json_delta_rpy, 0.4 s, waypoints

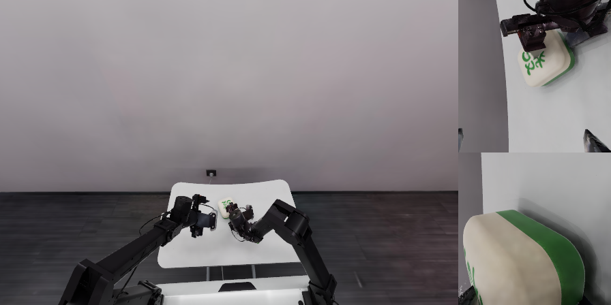R 378 8 39, 77 28 -57, -54 -19 -82, 61. L 308 118 188, 54 -52 -67, -73 12 -68, 88. Camera -73 46 953, 70 -4 -72, -5 -100 1

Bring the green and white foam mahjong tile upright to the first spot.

{"right": {"position": {"x": 8.5, "y": -30.5, "z": 30.0}, "rotation": {"roll": 2.4, "pitch": 9.2, "yaw": -4.5}, "grip": 0.58}, "left": {"position": {"x": 0.2, "y": 0.1, "z": 0.2}, "rotation": {"roll": -0.2, "pitch": 0.0, "yaw": 0.3}}}
